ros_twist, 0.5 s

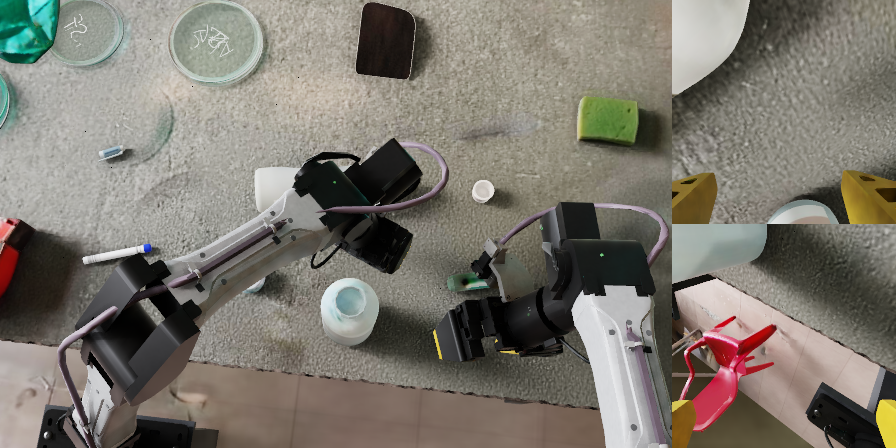R 172 -178 144, -25 49 -83, 20 -82 -54, 92. L 309 -34 74, 8 -21 -97, -40 -90 16, 65. Camera 53 -19 1049, 27 3 -96, 12 -99 0

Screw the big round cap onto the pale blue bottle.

right_twist: {linear: {x: 0.055, y: 0.067, z: -0.019}, angular: {x: 0.09, y: 1.14, z: -0.94}}
right_gripper: {position: 0.093}
left_twist: {linear: {x: -0.055, y: 0.183, z: -0.007}, angular: {x: 0.16, y: 0.26, z: 0.97}}
left_gripper: {position: 0.070}
